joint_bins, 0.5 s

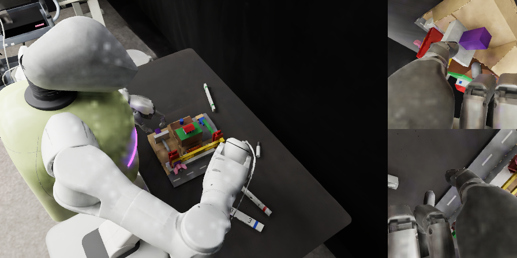R joints 75 -55 -2 94 -91 38 -14, 420 -217 73, -34 1 -94, -94 -7 34, 29, tips -42 -74 200, -39 -110 199, -20 -74 103, 1 -77 96, 20 -84 87. L joints -17 -51 65 134 -129 10 -26, 286 87 104, 16 -48 -87, 99 10 13, 33, tips -47 72 200, -44 113 200, -20 74 102, 0 76 96, 18 82 86. Camera 68 -598 1023, 30 52 -80, 86 -50 0

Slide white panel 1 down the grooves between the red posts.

85 122 174 134 44 121 142 75 128 128 128 128 128 128 128 128 128 128 128 128 128 128 128 128 128 128 128 128 128 128 93 128 128 128 128 128 128 128 128 128 128 128 128 128 128 128
